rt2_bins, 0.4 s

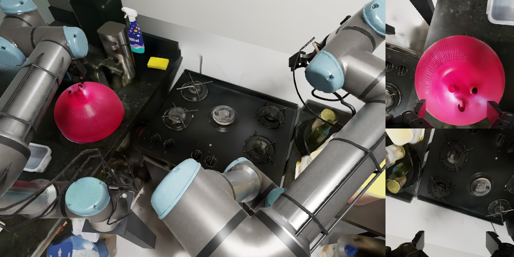R 381 -361 529, 49 1 -87, -2 100 0, 88. L 402 461 400, 8 0 -100, 7 100 1, 88. Camera -189 -38 1030, 54 4 -84, 6 -100 0

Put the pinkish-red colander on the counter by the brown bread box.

0 128 128 128 128 128 128 0 128 128 127 127 129 127 0
